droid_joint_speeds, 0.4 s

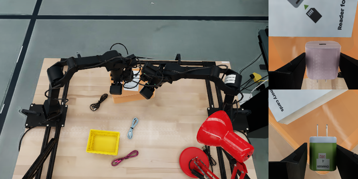R joints -20 109 79 -40 5 12, 164 -60 90, 20 30 -93, 83 -56 0, 32. L joints 28 115 93 -67 0 29, 174 114 90, 0 0 -100, -100 4 0, 42. Camera -306 21 1031, 43 0 -90, 2 -100 1

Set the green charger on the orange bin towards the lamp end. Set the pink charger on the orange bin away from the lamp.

[0.00, 0.00, 0.00, 0.00, 0.00, 0.00, 0.39, 0.00, 0.01, -0.01, 0.01, 0.00, 0.00, 0.26]
